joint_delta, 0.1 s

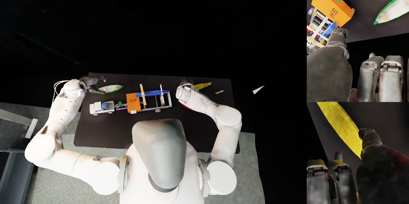R joints 87 -27 -26 70 -128 35 -23, 587 -226 58, 23 -71 -66, -95 -32 1, 54, tips -49 -66 196, -45 -132 200, -20 -80 98, 0 -81 92, 18 -88 81. L joints 106 -78 -23 85 -84 18 11, 491 389 219, 2 -34 -94, 99 12 -2, 69, tips -51 60 193, -50 144 199, -16 79 100, 3 80 94, 21 85 83. Camera 67 45 1156, 34 1 -94, 4 -100 0

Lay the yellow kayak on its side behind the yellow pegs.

R493503500492498493498502t500499500i500501500 L500500500500500500500503t500501500m500500500
